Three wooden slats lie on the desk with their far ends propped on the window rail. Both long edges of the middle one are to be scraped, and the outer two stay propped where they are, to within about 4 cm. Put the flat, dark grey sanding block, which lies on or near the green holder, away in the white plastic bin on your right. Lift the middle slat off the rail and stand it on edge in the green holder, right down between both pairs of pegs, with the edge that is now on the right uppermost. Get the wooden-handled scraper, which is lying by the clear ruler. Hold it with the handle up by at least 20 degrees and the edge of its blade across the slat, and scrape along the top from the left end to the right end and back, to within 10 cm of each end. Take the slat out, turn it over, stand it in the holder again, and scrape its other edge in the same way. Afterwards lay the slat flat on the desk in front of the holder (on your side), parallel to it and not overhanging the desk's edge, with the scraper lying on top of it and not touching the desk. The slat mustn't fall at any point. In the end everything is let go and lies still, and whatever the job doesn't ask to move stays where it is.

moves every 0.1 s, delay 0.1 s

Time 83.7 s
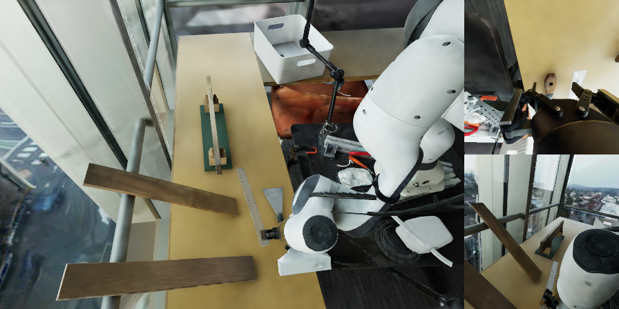C553 R538705323496594533401500488088e593547344

R510499497
R510498498
R509498500
R508498502
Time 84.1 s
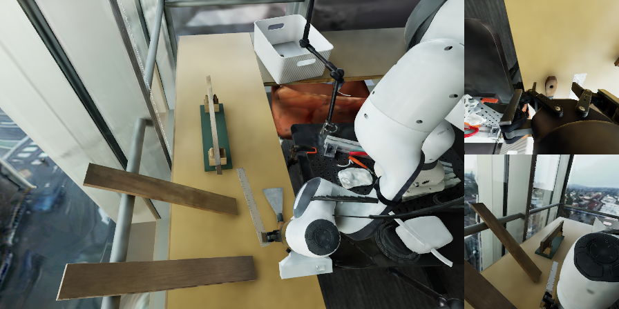C553 R538705321495594533401499488088e593548343

R505497503
R502496503
R501496502
R500496500
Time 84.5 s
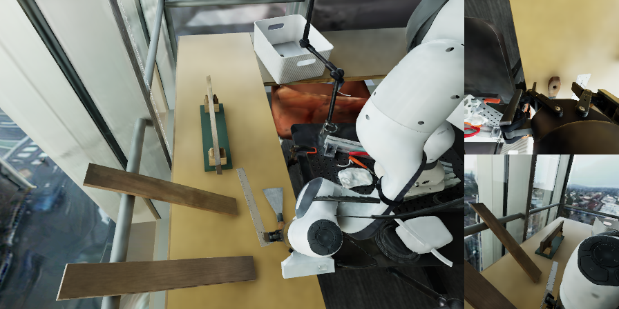C553 R540706322496594534401500488088e593547342

R500497499
hold
hold
hold
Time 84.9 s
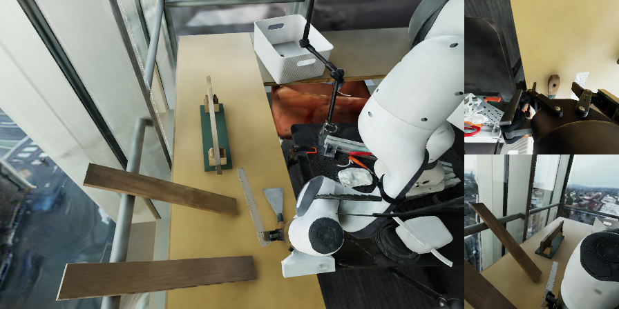C553 R540704322495594533401499488088e594546343

hold
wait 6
R501501500500500499460
R501501500500500499460
R501501500500500499460
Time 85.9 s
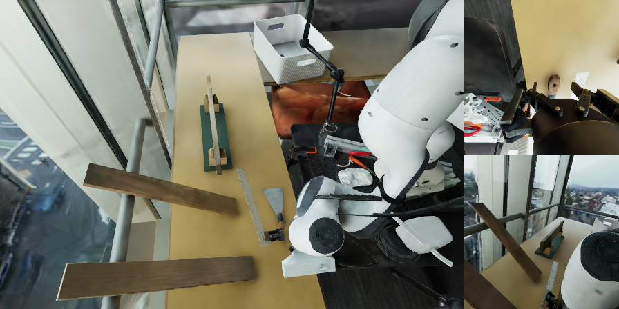C553 R540704322495594533401499488080e594546343

R500501500500500499460
R500501501500500499460
R500501501500500499460
R500501501500500499460
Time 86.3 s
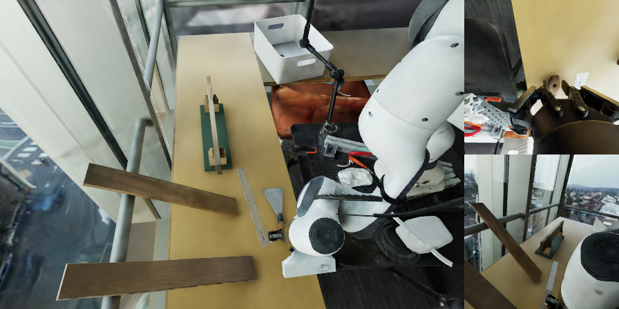C553 R540704322496594533401499488039e594546343

R500500501500500500466e503500495
R499493501500500500469e507495497
R499485501500500500469
R497466502500500501469
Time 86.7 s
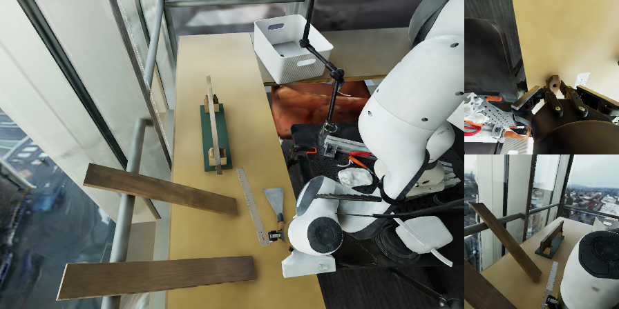C553 R540704322497595532401501488031e594546343

R495447503
R486426508496499503490
R479411512492499504490
R470407519486499504490
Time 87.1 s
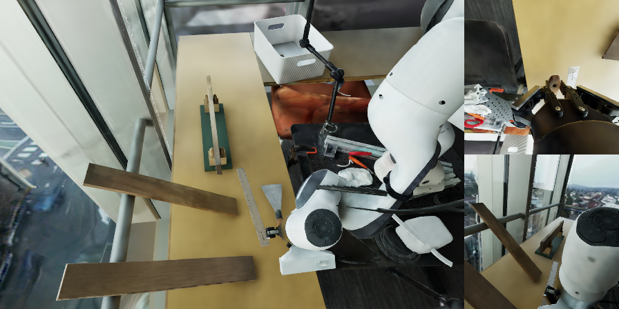C553 R537694321497595530401500488031e599541347

R463408526483499505490
R459412529481498505490
R458416528480498505490
R454424526481497505490
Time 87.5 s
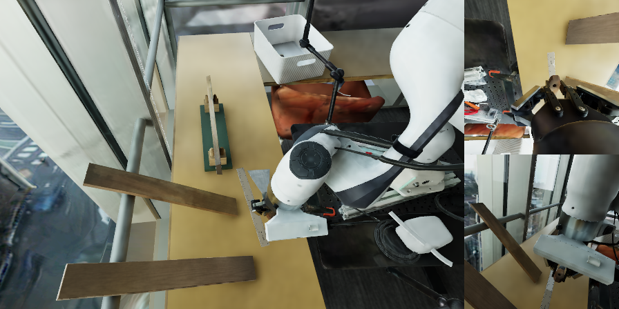C553 R524669327493599513401495488031e611531358

R450430525481497505490
R444448525485498504490
R440464525488499503490
R444485523493499502490
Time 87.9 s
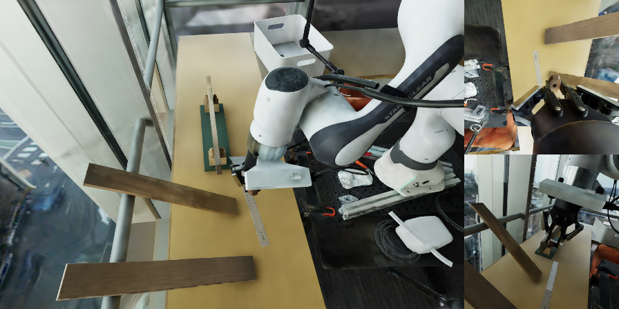C553 R509649335488599493401488488031e617528365

R448500519496499500490
R458510513
R466512509
R476508505
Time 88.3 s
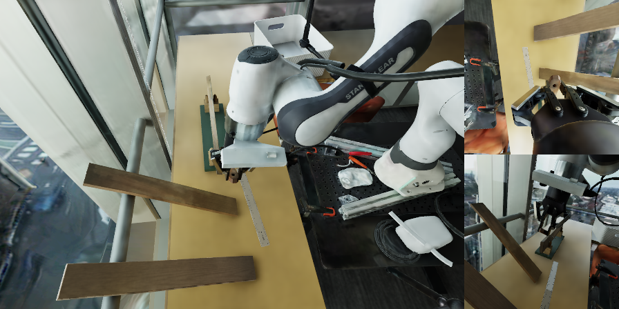C553 R497648341487598488402486488031e611530366

R484502503
R489497502
R492495502
R494495503
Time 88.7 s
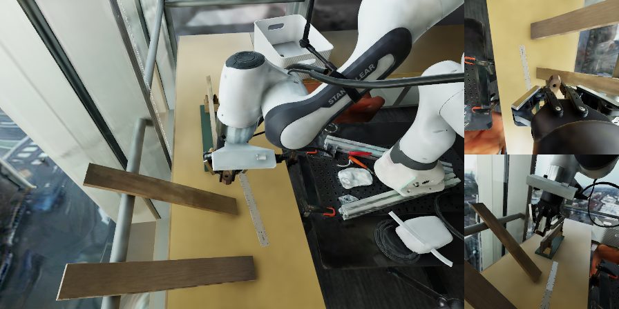C553 R493650342488598488402486487031e606532365

R497498502
hold
R500502499
R501502498
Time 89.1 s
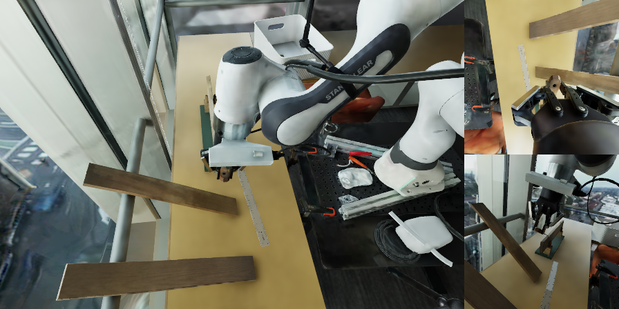C553 R492648343488598488402486488031e606532365

R500501498
hold
hold
hold
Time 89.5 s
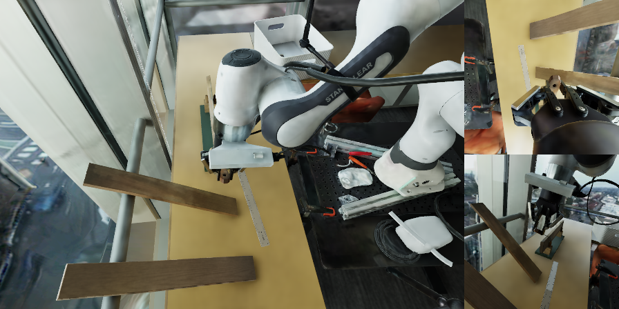C553 R492649342488599488402487487031e606533365

hold
R500506501498501500490
R500512500496500500490
R500513505495500500490
R498513510495499501490
R496509524495499501490
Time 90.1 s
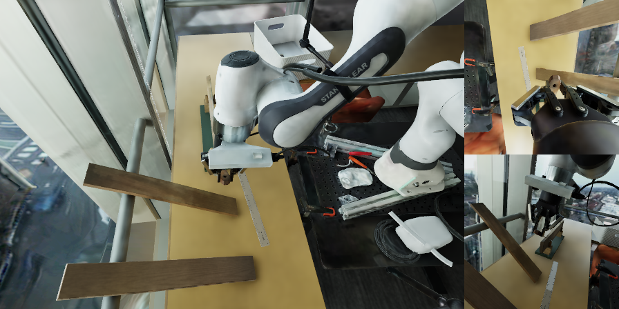C553 R492651342489598485401487488031e605533365

R495507538495499501490
R494507551495499501490
R494508557495499500490
R495506554495499500490
